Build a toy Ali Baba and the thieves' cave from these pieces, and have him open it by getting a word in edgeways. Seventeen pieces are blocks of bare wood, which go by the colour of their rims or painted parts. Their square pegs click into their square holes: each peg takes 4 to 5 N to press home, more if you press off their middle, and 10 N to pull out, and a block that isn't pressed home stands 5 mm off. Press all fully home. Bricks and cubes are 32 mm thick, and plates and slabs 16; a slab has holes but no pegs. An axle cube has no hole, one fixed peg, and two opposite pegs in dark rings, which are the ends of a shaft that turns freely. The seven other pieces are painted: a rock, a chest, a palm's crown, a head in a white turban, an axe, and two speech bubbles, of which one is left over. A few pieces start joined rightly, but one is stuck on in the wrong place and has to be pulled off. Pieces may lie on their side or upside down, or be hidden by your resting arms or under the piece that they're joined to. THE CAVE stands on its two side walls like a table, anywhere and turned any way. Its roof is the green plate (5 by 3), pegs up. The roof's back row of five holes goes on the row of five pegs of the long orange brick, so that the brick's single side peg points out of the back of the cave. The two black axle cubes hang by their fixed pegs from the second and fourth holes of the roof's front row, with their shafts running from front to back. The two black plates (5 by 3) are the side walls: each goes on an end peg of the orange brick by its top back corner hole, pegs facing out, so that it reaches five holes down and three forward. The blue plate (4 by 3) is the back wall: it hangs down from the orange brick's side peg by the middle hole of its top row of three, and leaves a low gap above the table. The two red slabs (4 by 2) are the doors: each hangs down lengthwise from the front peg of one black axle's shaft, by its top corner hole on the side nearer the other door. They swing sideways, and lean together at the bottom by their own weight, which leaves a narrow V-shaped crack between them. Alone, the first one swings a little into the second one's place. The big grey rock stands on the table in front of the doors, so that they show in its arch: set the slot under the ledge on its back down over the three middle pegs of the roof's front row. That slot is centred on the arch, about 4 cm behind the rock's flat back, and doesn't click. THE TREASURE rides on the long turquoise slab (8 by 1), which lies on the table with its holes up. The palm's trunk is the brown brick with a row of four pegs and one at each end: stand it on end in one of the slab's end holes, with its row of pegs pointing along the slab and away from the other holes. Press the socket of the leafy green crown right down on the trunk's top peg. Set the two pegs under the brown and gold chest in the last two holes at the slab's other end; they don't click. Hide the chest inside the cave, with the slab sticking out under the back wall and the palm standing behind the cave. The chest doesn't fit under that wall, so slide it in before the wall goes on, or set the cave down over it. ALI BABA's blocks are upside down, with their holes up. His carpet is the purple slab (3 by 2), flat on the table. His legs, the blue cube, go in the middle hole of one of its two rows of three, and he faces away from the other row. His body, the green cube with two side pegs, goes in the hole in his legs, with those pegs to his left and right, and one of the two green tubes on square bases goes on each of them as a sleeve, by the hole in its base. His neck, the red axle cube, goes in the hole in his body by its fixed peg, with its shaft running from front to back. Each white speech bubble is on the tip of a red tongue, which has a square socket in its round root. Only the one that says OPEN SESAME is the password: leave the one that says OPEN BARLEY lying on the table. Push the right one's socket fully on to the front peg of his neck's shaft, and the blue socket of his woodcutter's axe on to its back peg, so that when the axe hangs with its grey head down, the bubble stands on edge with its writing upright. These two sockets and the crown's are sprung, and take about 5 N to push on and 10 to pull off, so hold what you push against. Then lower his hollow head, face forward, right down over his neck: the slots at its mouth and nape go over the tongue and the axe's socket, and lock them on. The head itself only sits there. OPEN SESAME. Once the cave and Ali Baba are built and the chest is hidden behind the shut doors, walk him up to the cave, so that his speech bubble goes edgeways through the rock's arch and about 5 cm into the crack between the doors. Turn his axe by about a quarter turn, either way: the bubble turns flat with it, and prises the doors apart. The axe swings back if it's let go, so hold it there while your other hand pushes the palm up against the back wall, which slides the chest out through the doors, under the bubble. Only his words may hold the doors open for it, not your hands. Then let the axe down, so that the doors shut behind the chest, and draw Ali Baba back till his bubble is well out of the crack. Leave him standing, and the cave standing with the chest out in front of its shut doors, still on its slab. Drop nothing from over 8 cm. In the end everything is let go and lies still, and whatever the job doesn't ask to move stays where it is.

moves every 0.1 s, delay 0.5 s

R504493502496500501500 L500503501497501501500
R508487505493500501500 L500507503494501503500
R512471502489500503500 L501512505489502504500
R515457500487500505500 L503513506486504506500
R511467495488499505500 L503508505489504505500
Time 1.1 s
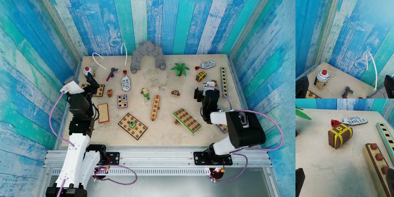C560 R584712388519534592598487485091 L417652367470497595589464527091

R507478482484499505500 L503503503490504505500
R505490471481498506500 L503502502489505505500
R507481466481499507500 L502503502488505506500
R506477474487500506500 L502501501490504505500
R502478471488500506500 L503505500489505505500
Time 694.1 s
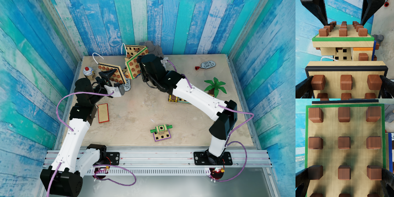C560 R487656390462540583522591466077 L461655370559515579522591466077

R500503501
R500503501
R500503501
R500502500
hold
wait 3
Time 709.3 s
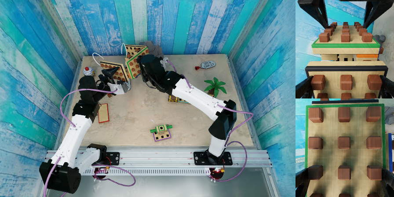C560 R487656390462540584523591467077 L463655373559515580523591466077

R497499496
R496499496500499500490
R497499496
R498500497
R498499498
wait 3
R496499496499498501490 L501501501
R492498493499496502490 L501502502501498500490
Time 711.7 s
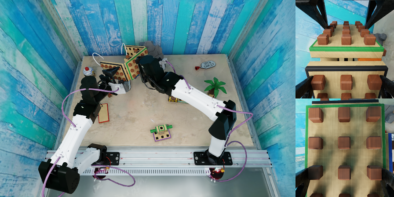C560 R486656389462540584523592467077 L464655374556515581524591466077

R457489464496479510490 L506506507
R458489464496479510490 L506506507
R458490464496479510490 L506506507
R457490464496479510490 L506506507
R457490464496479510490 L506506507
R458489464496479510490 L506506507
R457490464496479510490 L506506507
R457489464496479510490 L506506507
R457490464496479510490 L506506507
R458490464496479510490 L506506507
R458490464496479510490 L506506507
R466492471497483508490 L504505505
R473493477497486506490 L503504504501500499490
R479495482498489505490 L503504503
R483496485498491504490 L502504503
R483496485498491504490 L502504503
R486496488499493503490 L502504502
R489497490499494503490 L501504502
R491498492499495502490 L501503501500500500490
R493498494499496502490 L501503501
R495499495499497502490 L500503500
R497499497499498501490 L500503500
R498500499 L500503500
R498500499 L500503500
R498500499 L500502499
R498500498 L500502499
R498500498 L500502500
R498500498 L500502500
R498500499 L500503500
R498500498 L500502500
R498500498 L500502500
R498500498 L500502500
R498500498 L500503500
R498500498 L500502500
R498500498 L500502500
L500502500
L500503500
R498500498 L500503500
R498500498 L500502500
R498500498 L500502500
R498500498 L500503500
R499499498 L500503500
R499500498 L500503500
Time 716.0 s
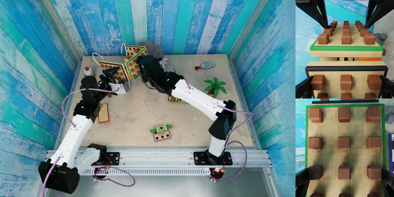C560 R486656389462540584523592467077 L464655374556515582524591467077

R499500498 L500503500
R499500498 L500503500
R499499498 L500503500
R499499498 L500502500
R499499498
R499498498
R499498498
R495497495500498501490 L500501501
R490496492500496502490 L501502502500501499490
R486495489500494503490 L501502503
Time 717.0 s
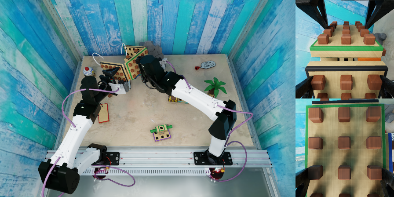C560 R486657389462540583523591466077 L464656374556516582524591466077

R482494485499492504490 L502503504501502499490
R478493482499491505490 L503503504501503499490
R475492479499489506490 L504504505501503499490
R471491476499487507490 L504504506500503499490
R469489473498486507490 L505504507
R466487470498485508490 L505504507
R462486466498483509490 L506503508
R458484463498481510490 L505503508501504499490
R455483459497479511490 L504503510502506498490
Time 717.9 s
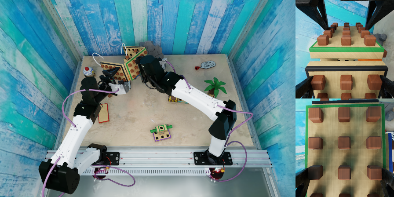C560 R485657389460541582523591466077 L464656374556515581524591467077

R455483459497479511490 L505502510501506499490
R455483459497479511490 L506501510501505500490
R455483460497479512490 L506499509500502501490
R455483460497480512490 L506498509500500502490
R455483460497480512490 L506497508500498502490
R455483460497480512490 L507497507500497502490
R455483460497480512490 L507497506500496502490
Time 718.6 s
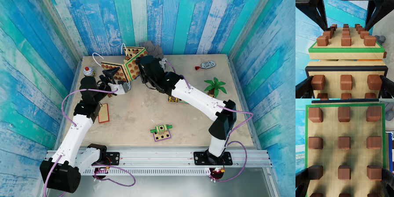C560 R485657389460541582524591466078 L464657374559514580524591466077

R454483459497479512490 L506498505501496501490
R454482459497479513490 L505499505501497500490
R453482458497479513490 L505502505502498499490
R453482458497479513490 L504503505502500499490
R453482458497480513490 L503503506503501498490
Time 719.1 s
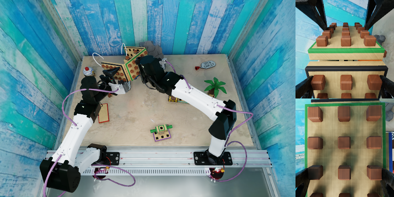C560 R485657389460541582525591466078 L464657375558515580524591466077

R454482459497480513490 L503503507503503498490
R454482459497480513490 L502503508502505498490
R454481459497480513490 L502500508502505499490
R454481459497480513490 L503498508501505500490
R454481459497480513490 L505497507501503501490
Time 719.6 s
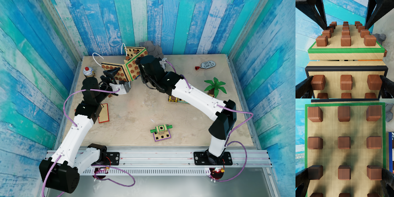C560 R485658389460542582526591466078 L464658374556514582525591467077

R455482460497481513490 L507496507500500502490
R455481460497481513490 L506496507
R455481460497481513490 L505496507
R455481459497480513490 L505496507
R455481460497481513490 L505496507
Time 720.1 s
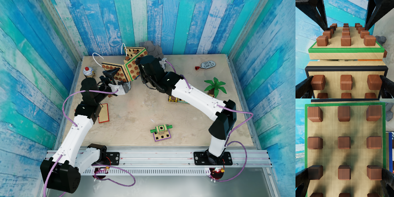C560 R485658389460542582526591466078 L464658374559513580526591467077

R455481460497481513490 L505496507
R455481460497480513490 L505496507
R455481459497480513490 L505496507
R455481460497481513490 L505496507
R455482460497481513490 L505496507
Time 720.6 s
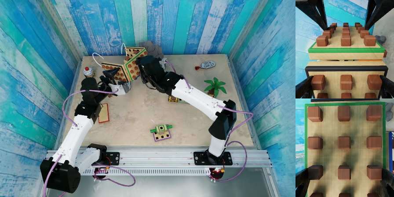C560 R485658389460542582526591466078 L464658374558513580526591467077

R455481460497481513490 L505496507
R464485468498484511490 L504497505
R471488474498488509490 L503498504
R477490479498490507490 L502498503500500501490
R481492483499492506490 L502499503
R481492483499492506490 L502501504
R485493486499493505490 L502502503
R488493489499495504490 L501501503
R490494491500496503490 L501501503
R492495493500497503490 L501501502
R494495495500497502490 L500501502
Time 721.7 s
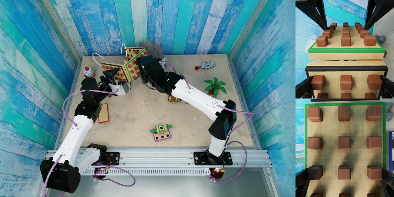C560 R485658389460542581526590466078 L464658374558514580526590466077

R497496496500498502490 L500502502500500500490
R499497498500499501490 L500502501
R499497499 L500502501
R499496499
R499496499
R499496498
R499496498
R499496499
R499496499
R499496498
R499496499
R499496499 L500500501500500500514
R499495499 L500500501500500500506
R499495499 L500500501500500500505
R498494499 L500502501
R498494499
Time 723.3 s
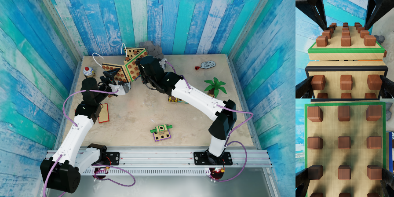C560 R485659389460542581526590466078 L464659374558514580526590465077

R498494499
R498494499
R499494499
R498494499
R498494499
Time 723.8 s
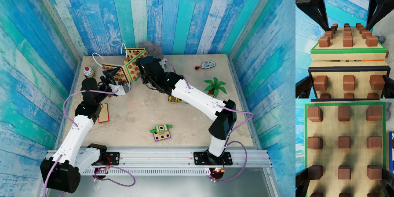C560 R485659389460543581527590465078 L464659374558513580526590466083

R498494499
R498494499
R498494499
R498494499
R499494499
R499494499 L494498492
R498494499 L488497483
R499494499 L483497475
R500494500 L478496468
R506495503502504499490 L481494474496499500500
R514497508503507497490 L485493483493498498500
R520498513503509495490 L488489495488496495500
R520498513503509495490 L488482502485494492500
R529492515503511493490 L487479507482491489504
R538488515503512492490 L485476509482488487500
R553488514502515488490 L483477507483486487500
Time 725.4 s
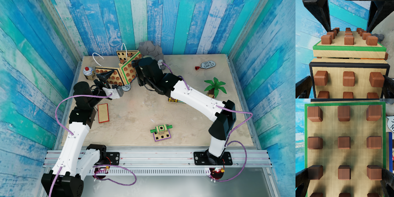C560 R479658384450542576524591466078 L458656368557514581527590465083

R565492512501517485490 L480482506483484487500
R564498511500517483490 L480487505486485490500
R566499511500519485490 L483502502483486491500
R567495511502520488490 L486516500478488491500
R566493511503519490490 L487518499478488491500
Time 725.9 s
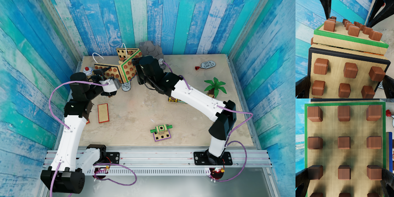C560 R481654386450538578519592466078 L456653371555529579538576446087

R570495512504521489490 L485518498477487490500
R571498514504522489490 L483520497475485490500
R566503517503521488490 L481523496473483489500
R561506518503520488490 L481526495472483489500
R552505519503517489490 L481531492471482489500
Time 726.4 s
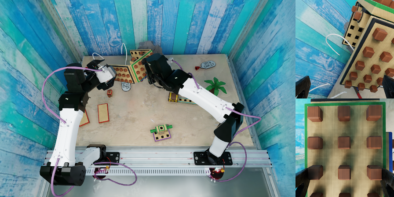C560 R495657386462549579529587459077 L451646375546532583552566446087

R544504518503515490490 L481532491471481490500
R536498514504513492490 L482535490472481490500
R530495511505512493490 L481535489472480490500
R527495509505511494490 L480538488472480491500
R527495509505511494490 L480538487473480492500
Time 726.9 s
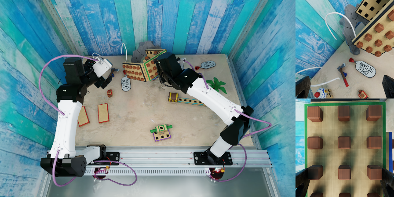C560 R510659389476553582529584454077 L445650378537547580567546442087

R527494509505511494490 L481539485473480493500
R526492509505511494490 L482540484473479493500
R526491509506511494490 L482541484473479494500
R526491509506511494490 L481542484473478494500
R526491509506511494490 L480544483473478495500
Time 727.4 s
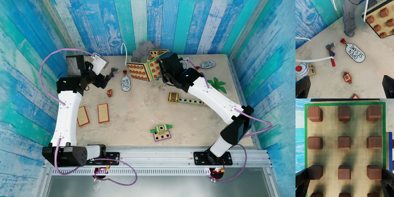C560 R514661390480554582530583452077 L439662380526567570584521450087

R527491509505511494490 L481545482474478496500
R527491510505511494490 L482546481474479497500
R525492509505511495490 L482549479473479498500
R523492508505510495490 L486540478478484499500
R522492507505510495490 L487542476477484499500
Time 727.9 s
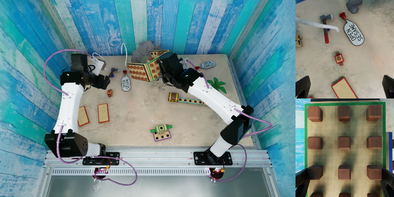C560 R514662390480554581531583452077 L434675379518581556594504465087

R522492507505510496490 L487546473476484499500
R522492507505510496490 L488545473477486499500
R522492507505509496490 L488550470475486500500
R521492507505509496490 L488549469476485501500
R521492507505509496490 L490540471479488501500
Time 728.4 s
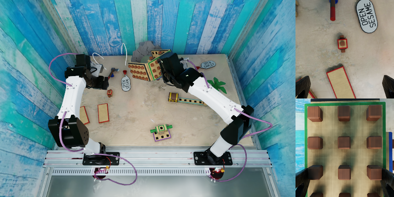C560 R515661391482554582531582453077 L428688380509591540599496487087

R521491507505510496490 L490540470479488501500
R521491507505509496490 L491535472481489501500
R521491507505509496490 L492534472482490501500
R521491507505509496490 L493532473483491501500
R521491507505509496490 L493527474485493501500
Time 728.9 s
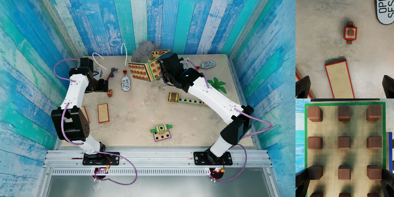C560 R515662391482554582531582452077 L425701378505597526600494502087

R521491507505509496490 L494523476487493501500
R520491506505509496490 L494521476487494501500
R517493505504508497490 L495518477488495501500
R511495503503506498490 L495518477488496501500
R507498503502504498490 L496518476488496501500
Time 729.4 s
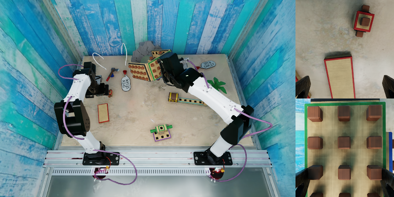C560 R515662391482554582531582453078 L423711376503599513599496512087

R505499502501503498490 L496518475488496501500
R505499502501503499490 L496518475488496501500
R505499502501503499490 L496515475488496501500
R504500502501503499490 L497512476489497501500
R505500502501503499490 L497510476489497501500
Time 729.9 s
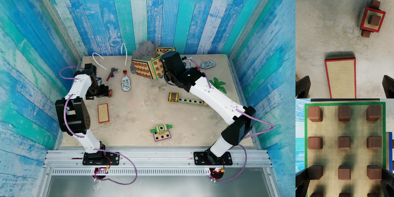C560 R519660392488552585530583454078 L422716375502600510599497516087

R504499502501503499490 L497510477490498500500
R504500502501503499490 L497510477490498500500
R504499502501503499490 L498510476490498500500
R505500502501503499490 L498510476489498500500
R505500502501503499490 L499510476489498500500
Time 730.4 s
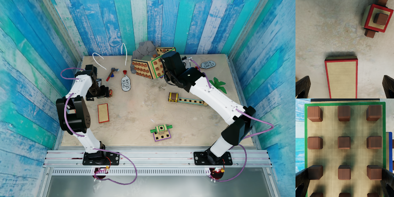C560 R519660392488552585530583454078 L421718375501600508598498518087

R504500502501503499490 L499509476489498500500
R505500502501503499490 L499509476489498500500
R504500502501503499490 L499509476490498500500
R504500502501503499490 L499509476489498500500
R505500502501503499490 L499509476489498500500
R504500502501503499490 L499509476490498500500
R505500502501503499490 L499509476490499500500
R504500502501503499490 L499509476490498500500
R504500502501503499490 L499509476490498500500
R504500502501503499490 L499508476490499500500
R505500502501503499490 L499508476490499500500
R504500502501503499490 L499508476490499500500
R504500502501503499490 L499508476490499500500
R504500502501503499490 L499508476490498500500
R504500502501503499490 L498507479491499500500
R503500502 L498504483492499500500
R503500502 L499503484493499500500
R503500502 L500503484493499500500
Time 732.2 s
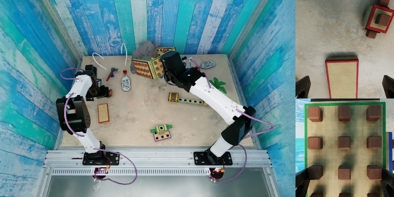C560 R519659392488552585530583454078 L421718374501600508598498519087

R503500502 L500503484493499500500
R503500502 L500511484493499500500
R502500501 L499520484493499500500
L499527486493499500500
L499528491495499501500
